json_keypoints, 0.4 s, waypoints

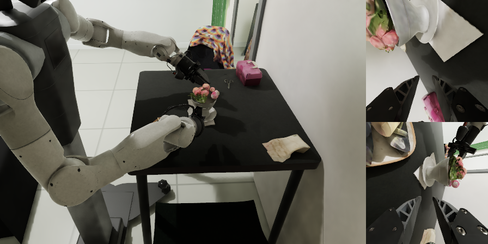R 495 71 75, 43 74 -52, 31 42 85, 30. L 544 361 86, 74 -38 -55, -32 52 -79, 31. Camera 372 -695 721, 4 77 -63, 100 -5 1
{"right": {"points": [443.6, -18.0, 136.7, 487.5, 60.5, 53.5, 502.7, 81.3, 95.9]}, "left": {"points": [454.3, 406.3, 152.0, 535.6, 374.3, 65.9, 551.8, 347.7, 106.0]}}

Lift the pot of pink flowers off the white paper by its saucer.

{"right": {"points": [460.1, 12.9, 134.3, 497.0, 89.2, 45.9, 499.6, 118.3, 85.8]}, "left": {"points": [447.6, 423.2, 129.6, 505.4, 365.6, 38.2, 514.0, 334.9, 76.5]}}
